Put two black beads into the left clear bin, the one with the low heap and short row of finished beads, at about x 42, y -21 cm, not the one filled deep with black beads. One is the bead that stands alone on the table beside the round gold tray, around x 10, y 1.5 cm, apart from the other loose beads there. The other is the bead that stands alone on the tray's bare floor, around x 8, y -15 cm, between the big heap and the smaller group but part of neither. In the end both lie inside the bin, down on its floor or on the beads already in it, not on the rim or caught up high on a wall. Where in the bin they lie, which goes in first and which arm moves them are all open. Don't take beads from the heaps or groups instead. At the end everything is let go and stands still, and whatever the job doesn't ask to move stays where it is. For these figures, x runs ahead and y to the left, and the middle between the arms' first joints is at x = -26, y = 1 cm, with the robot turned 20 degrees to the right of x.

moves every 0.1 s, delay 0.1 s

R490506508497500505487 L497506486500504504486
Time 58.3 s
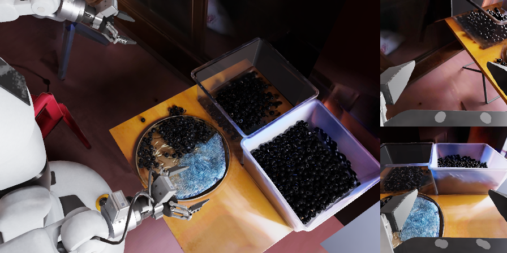C559 R503704334584528547549500413099e361677253 L455704461581557510511502401098e305659440

R481511517494499510487 L493513473501507507486
R480506521496499508490e508501493 L493513471501507507490e501472523
R483504520496499507483e512502492 L493514471500507507480e504467529
R480509521495498509486 L492514468501509508482
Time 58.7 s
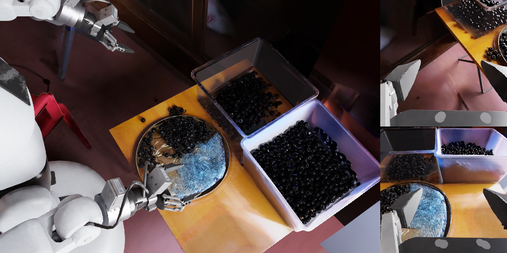C559 R497709338580541544549499413085e362678253 L453708453577564504503503400083e306654445

R479506522495498509490 L491517464501509509487
R487502515497499506500e512506499 L494510476501506506500e512476524
R487502516498499506485e515507498 L496509477500506506482e516470529
R483508517495499508485 L493514472501508508482
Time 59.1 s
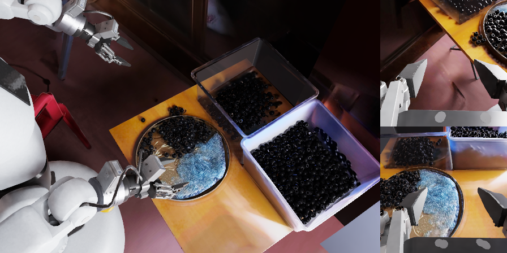C559 R490713344573553542550499413072e368680252 L450713442570571498493504400066e310644455

R479508522495498509489 L491517465501509509487
R487503517496497505500 L495510476500506505500e524475525
R487504516495497504486 L496510477500506505482e532469530
R481509519495498508486 L494516474501508508483
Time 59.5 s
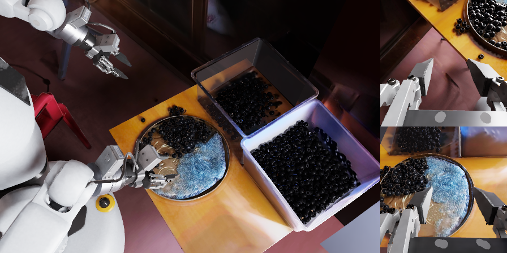C559 R483717350566565538550500413057e394682242 L447719430561578491481503402047e320637465

R480510522494497509489e574504504 L494518468501509509488
R488506515496498505500e550503506 L499510478501506505500
R489508516496498505485 L501513478500506505500e525506511
R482515518494498509486 L500519477501508507500e542495521
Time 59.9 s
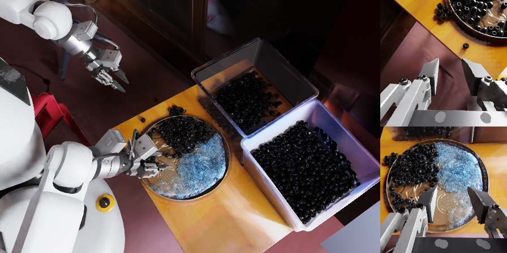C559 R477720356558573535552500414044e414684244 L445725420553584486472502404035e328641468

R482514522494498510490e541511530 L499523476501508508500
R487515521494499509500e538509531 L503523483502506506500e541501514
R490516519494499508500 L505521490502503503500e529507507
R492515516495499507500 L506516495501501501500
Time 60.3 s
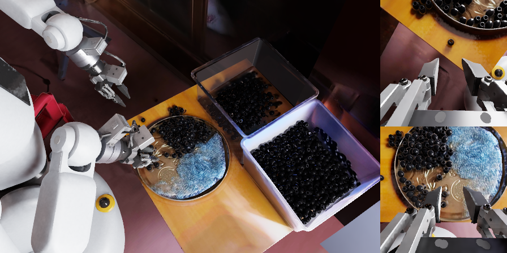C559 R470727363546584529553500415033e427688254 L446733411544588483464500407035e342640474

R493512513496499506500e521502519 L504513497500501501500
R498506507498499503500e525495508 L503507499
R502506505 L501503501
R502509503 Le507493504
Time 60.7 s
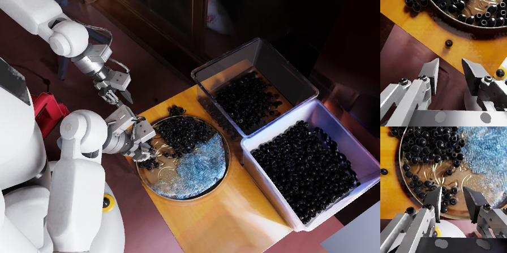C559 R468730368540588526554500416033e434688261 L447737410543588483463500407035e346643474

R500510503e521491501 Le508491505
R501508504499500501500e527488502 L500500502
R503507503
R502507503
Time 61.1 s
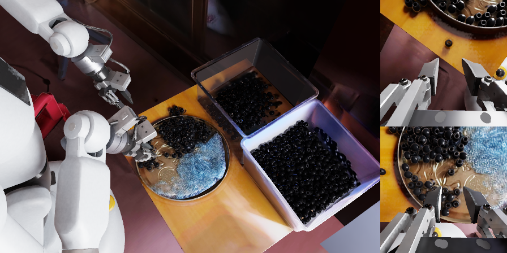C559 R468734369539588525554500416033e440686261 L447737410543589483462500407035e348641475

R500507503e520490502
R500505503e526486502 Le506492503
R503502500 Le506492503
L501500502
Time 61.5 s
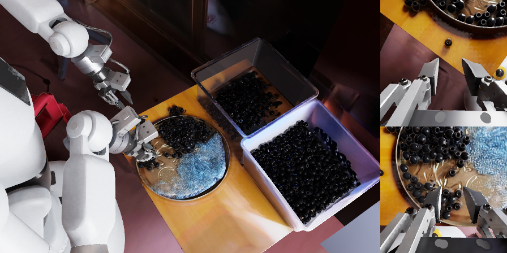C559 R468736370539588525554500416033e446683262 L447737410543589483463500407035e349640476

hold
hold
R505508502 L506506498
R510514504 L512512495
R515519504e517490504 L515518494
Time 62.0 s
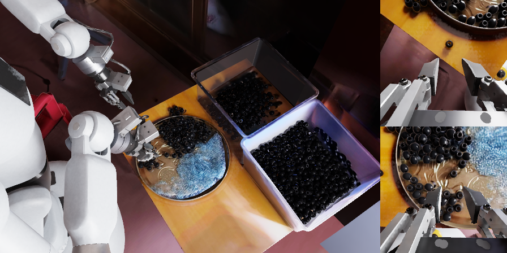C559 R469738371539588525554500416033e448682262 L449738409543588482463500407035e351641476

R515521505e521488506 L515521496
R515520504 L512522497e523509499
R511520503 L510520497e522505500
R507516504 L508516500
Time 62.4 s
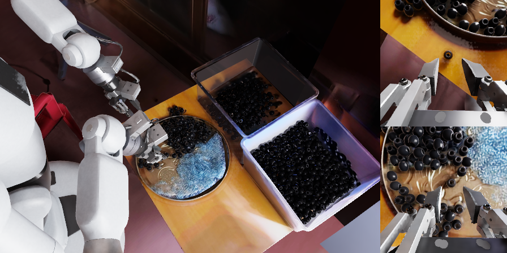C559 R475746373539588525554500416033e453679263 L455747407543588482463500407035e359647475

R505513504e511495507 L507513499
R504509504e513493506 L504510500
R504506502 L503508498e512498501
R501504500499500501468 L501505499500500500465e510495502
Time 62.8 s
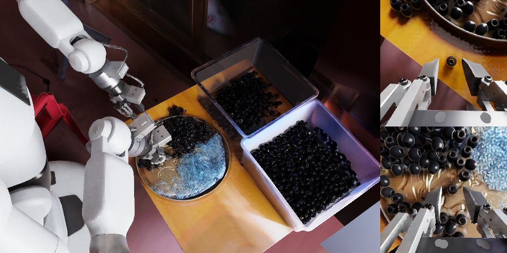C559 R477750374539589525554500416033e456678265 L456751406543589482463500407035e363648475

R500501501500500501467 L501501500500500500465
R501499502500500500477 L500500501500500500476
R501499502500500499486 L500501501500500500486
R501499501500500499486 L500501501500500500486
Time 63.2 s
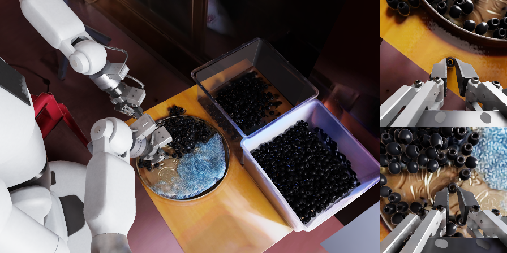C559 R477751374539589524554500416015e456677265 L457751406543588482463500407015e365647475

R500499501500500500486 L500501501500500500486
R500486501 L500487501
R500472501 L500473501
R506456506 L506456499
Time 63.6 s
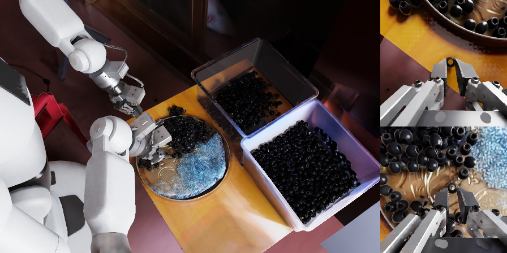C559 R476748374538589524554499416015e457677266 L456749407543589483463499407015e364646476

R509449507e522483507 L510449498
R515449511e528478511 L517449500e508479506
R518453513 L520454501e519469508
R511473509 L513474502
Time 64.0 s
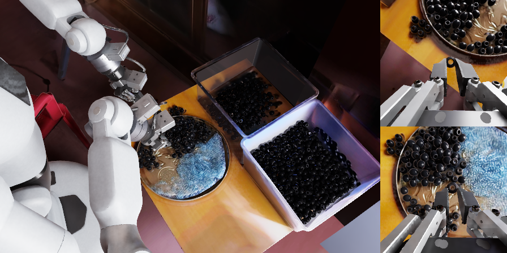C559 R480731376538589524554499416015e464671268 L461730407543589482463499407015e364639478

R505488507e507493504 L505491501
Re504496500 L498502498
hold
hold
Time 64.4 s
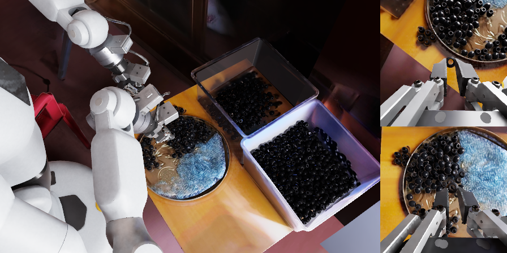C559 R482726378539589525554500416015e467669270 L463726407543588482463500407015e368634479

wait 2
L512493502
L525486505
Re513484500 L527485508e524481502
Re517479501 L526487509e524479501
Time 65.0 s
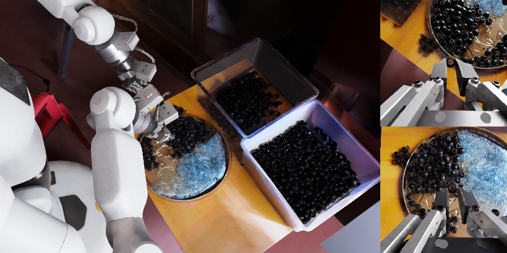C559 R481726378538589525554501416015e468668271 L470722408543588482463499407015e374631479

R503499499 L528485508
L535481510
L523489508e520480498
Re511485501 L523490509e520480497
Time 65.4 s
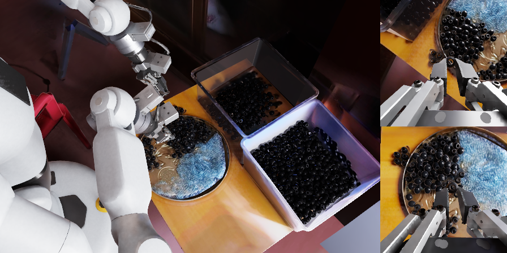C559 R482726378539589524554500416015e472663271 L481716410544588482463500407015e383624479

Re513482502 L527489508
R502499499 L536484510
L525490508
L525491509e520480494
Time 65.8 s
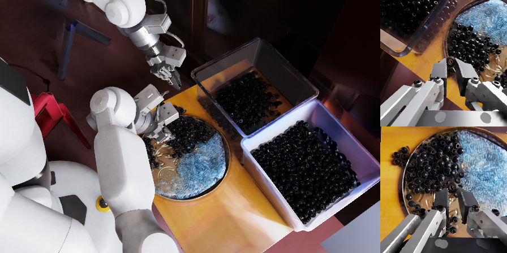C559 R482726378539589524554500416015e476658272 L491711412544588482463500407015e391618477

Re509487502 L529493509e525478492
Re511484503 L539488512
R502498500 L526493510
L525495510
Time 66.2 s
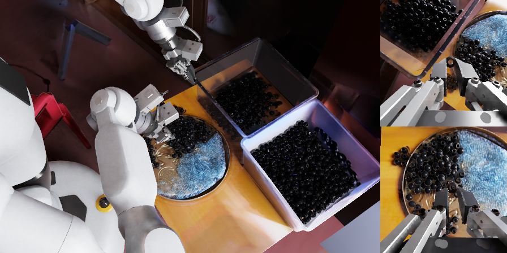C559 R482726378539589524554500416015e478655272 L501709414543588482462499407015e399612474

L531496509e525482487
Re508487503 L539494511e530479483
Re509484504 L528495512
L526498511
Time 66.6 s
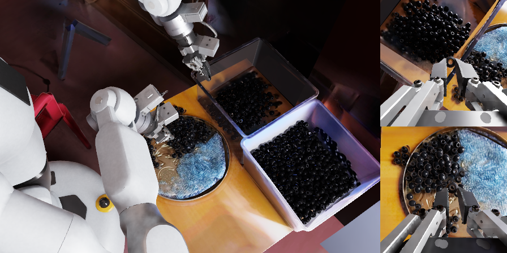C559 R483726378539589524554500416015e479653273 L514707417543588482462500407015e409607468

L531501509e525490483
L538501511e530488479
Re506488503 L527499513
Re508485504 L527503512
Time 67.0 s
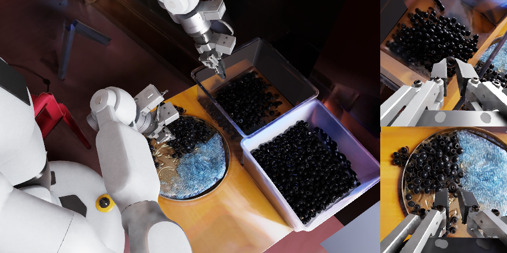C559 R482726378538589524554500416015e481650273 L525707419543588482462499407015e418604462

L530510508e526498479
L535514508e531500473
R498500501 L524508512
R498500501e506489504 L520514511
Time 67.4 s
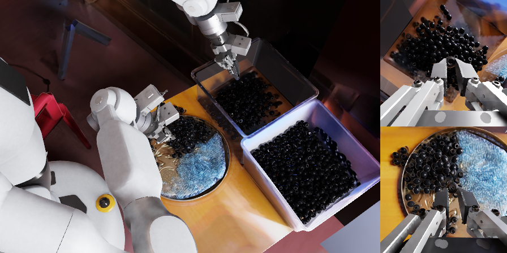C559 R483726378539589524554499416015e482647274 L535711420543588482462499408015e426605455

Re507486505 L518527505e520514482
L519535502e523519477
L513521506
L508521507
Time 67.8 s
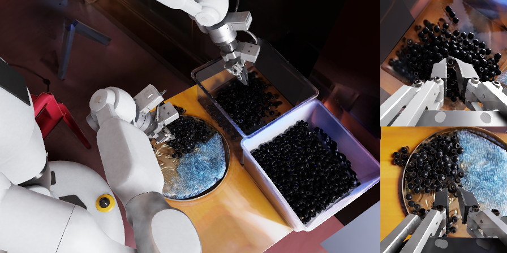C559 R482726378539589524554500416015e484643276 L542721421543589482462499407015e433611448

Re505489504 L507529503
Re506487505 L503531498
L503527499
L506524502
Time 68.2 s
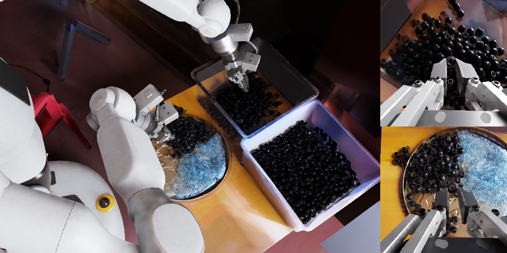C559 R482726378539589525554500416015e485641277 L544731421543588482463499407015e436617445

L503522501
Re504490504 L501516501
Re504490504 L503505502501500500517
L501502501501500500517
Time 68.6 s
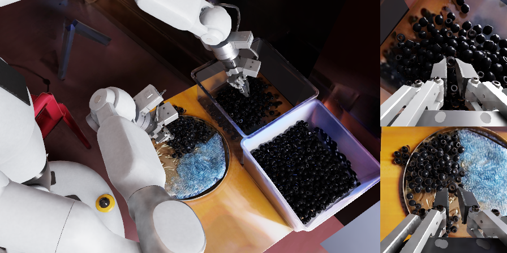C559 R482726378539589525554500416015e486639277 L546737421543588483463500407016e438622442

L499501500500500500515
L499502501500500500505
L499501500
hold
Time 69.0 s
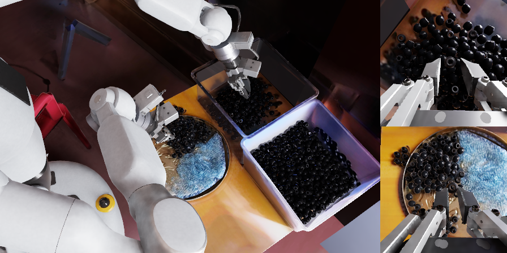C559 R482726378539589524554500416015e486638278 L546738421543588483463500407030e438622442

hold
R512491508 L498488501
R524481516 L496474502
R539470526 L495458503
R543468528 L494453501
R541473526 L492458500
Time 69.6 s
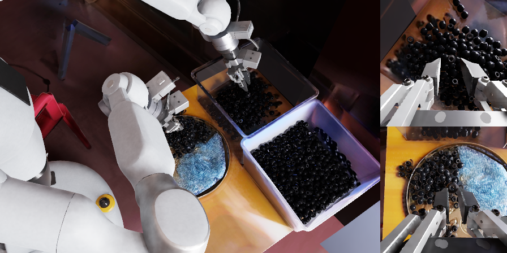C559 R491719384538590524555500416015e488634281 L544726423543589483463501407030e435614446

R536479522 L492464500
R532483520 L491468501
R523488514 L495478500
R524491514 L490482506
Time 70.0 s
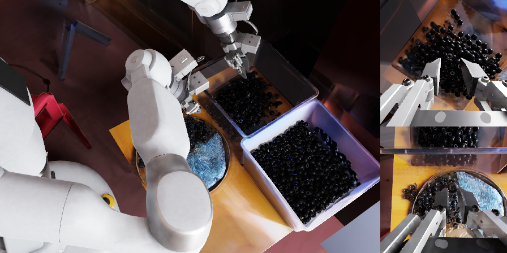C559 R503711393538589524555500416015e490629286 L542712424544588483463501407030e430604451

R526492517 L483483512e487476507
R534488521 L480478519e483470508
R524491514 L488484511
R524496513 L484493513
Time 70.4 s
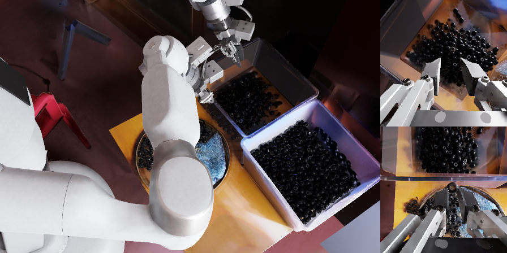C559 R513708399538589525555500416015e490627291 L536705429544588483463501407030e425596454

R527499517e501493516 L478497517
R535498521e501492520 L475495525e480484511
R526498512 L484496514e490485502
R524506510 L484497513
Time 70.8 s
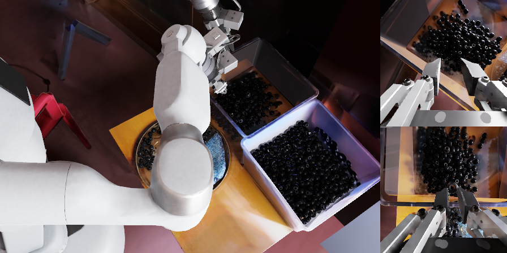C559 R522707406538589525555500416015e491625298 L529703437544588483463500407030e418591458

R526512514 L480497518
R530516517500500500490 L476497525
R521512509 L484498514
R517519505e498499514 L487498510
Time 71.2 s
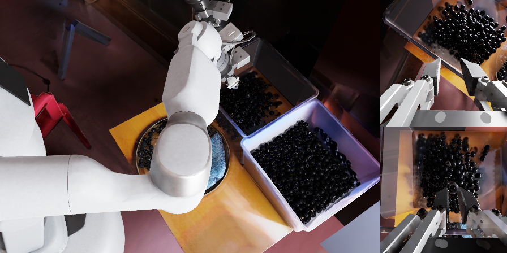C559 R531711413538589526555500417015e490626305 L521702445543589483463500407030e412588461

R516528507e497503518 L485497512e490490502
R519533507 L482497520e486489504
R514521502 L488498511
R508525500 L495500503
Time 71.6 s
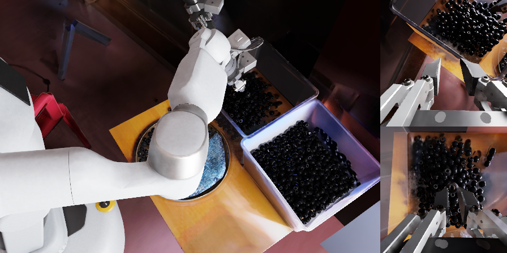C559 R537721416538589525555500417015e488629312 L515701451543589483463500407030e408585463

R507531502 L500500498
R504532499
R504527498 Le505493494
R505525500 Le505492493
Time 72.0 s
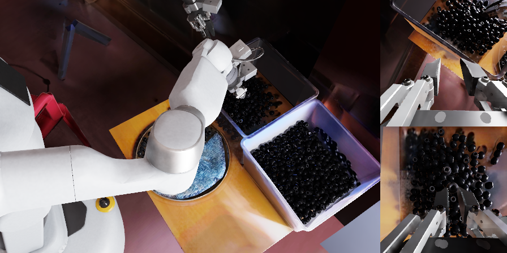C559 R540731417538589526555500417015e486633316 L515701450543588483463500407030e407584463

R503523500
R503518498
R503508498500501500518
R501504498499500500518
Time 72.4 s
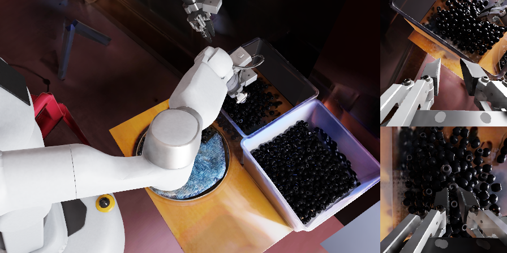C559 R540737418538589526555500416015e485636318 L515701450543589483463500407030e408583462

R500502499499500500515
R500501499500500500505
hold
R501501498
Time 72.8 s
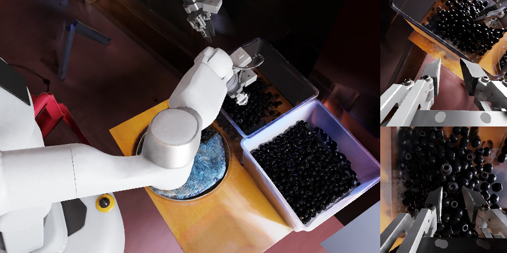C559 R540737418538589525555500417031e485636318 L515701450543589483463500407030e408583462

R502501498
R500489497
R498476496
R498464497
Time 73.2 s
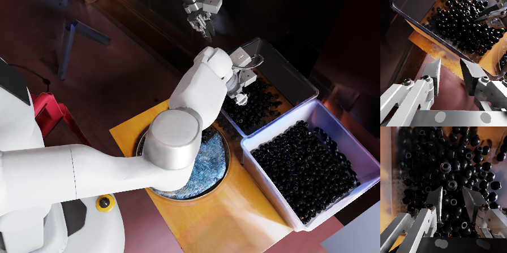C559 R540735417538589525555500416031e486635317 L515701450543589483463500407030e409583461

R496461498 Le504495495
R496469498 Le504494494
R496469499
R496470497e505480493
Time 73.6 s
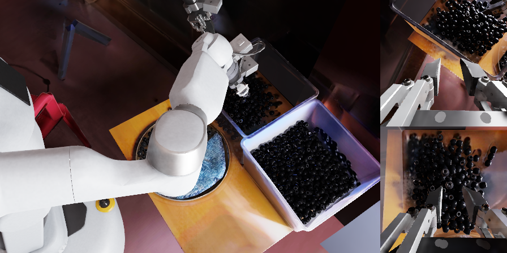C559 R538721416538589525555500416031e488628312 L515701450543588483463500407030e409582460

R498470498e504479494
R500478497
R499484497
R500486497
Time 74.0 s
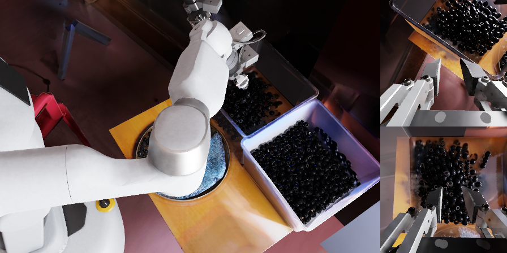C559 R537712416538589525555500417031e490622310 L515701450543588483463500407030e409582460

R500487498
R500489498
R500491498e501486500 Le503496496
R501491499e501485501 Le503495495
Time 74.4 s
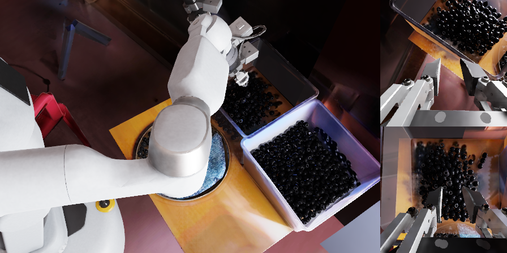C559 R536708415538589525555501416031e490620309 L515701450543588483463500407030e410581460

R502491498
R499493499
R500495498
R501498498
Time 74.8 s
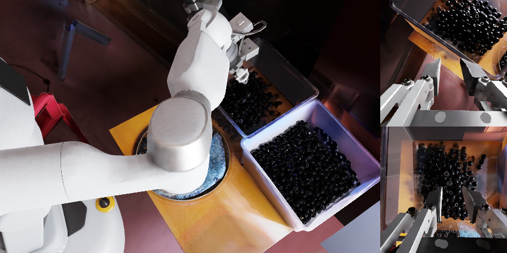C559 R536705415538589526555500417031e490616309 L515701450543589483463500407030e410580459

R502499498e500495501
Re500495501
hold
hold
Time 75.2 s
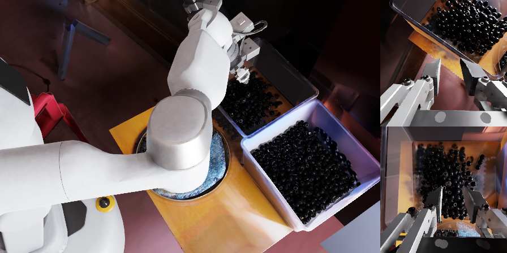C559 R536704414538589525555500416031e490614309 L515701450543588483463500407030e410580459

hold
hold
hold
hold
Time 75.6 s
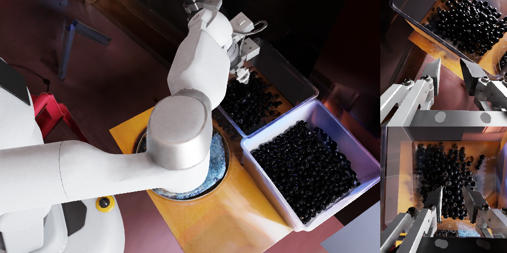C559 R536704414538589525555500416031e490614309 L515701450543588483463500407030e410580459

hold
hold
hold
hold
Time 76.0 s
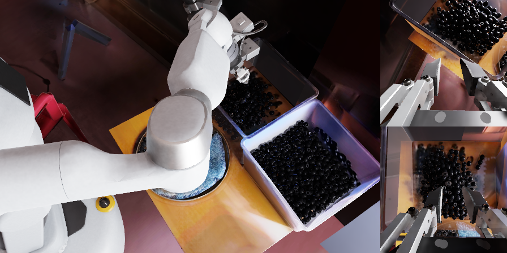C559 R536704414538589525555500416031e490614309 L515701450543588483463500407030e410580459

hold
hold
hold
hold
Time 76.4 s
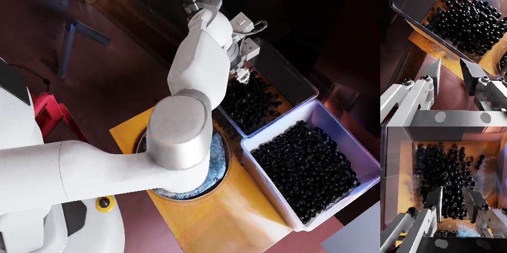C559 R536704414538589525555500416031e490614309 L515701450543588483463500407030e410580459

done
